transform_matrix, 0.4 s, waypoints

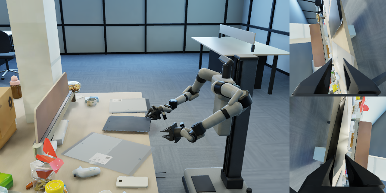R 570 -20 27, 81 50 -31, 27 16 95, 29. L 503 339 90, 76 -55 -34, -29 19 -94, 29. Base. Camera 696 1728 834, -6 -94 -34, -100 6 0
right matrix: -0.523 0.266 0.810 0.570 0.852 0.157 0.499 -0.020 0.005 0.951 -0.309 0.027; gripper: 0.029
left matrix: -0.577 -0.288 0.764 0.503 -0.817 0.188 -0.545 0.339 0.013 -0.939 -0.344 0.090; gripper: 0.029
base: 0.000 0.000 0.000

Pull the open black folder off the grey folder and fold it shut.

right matrix: -0.525 0.407 0.748 0.564 0.851 0.250 0.461 -0.024 0.001 0.879 -0.478 0.038; gripper: 0.036
left matrix: -0.583 -0.239 0.777 0.501 -0.813 0.161 -0.560 0.288 0.008 -0.958 -0.288 0.089; gripper: 0.030
base: 0.000 0.000 0.001
